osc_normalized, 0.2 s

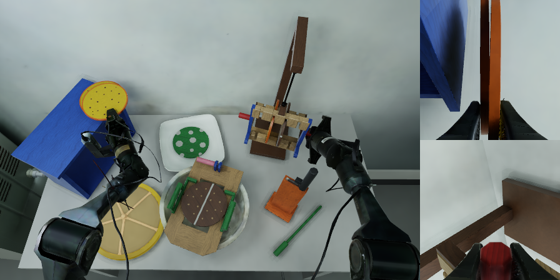R 470 -311 189, 74 3 -68, -66 23 -71, 17. L 499 300 259, 90 43 1, -1 1 100, 11. Camera -2 -11 944, 51 2 -86, 0 -100 -2

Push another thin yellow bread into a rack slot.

[0.000, 0.000, 0.000, 0.000, 0.000, 0.000, 1.00, -0.003, 0.000, -0.001, 0.000, 0.000, 0.000, 1.00]
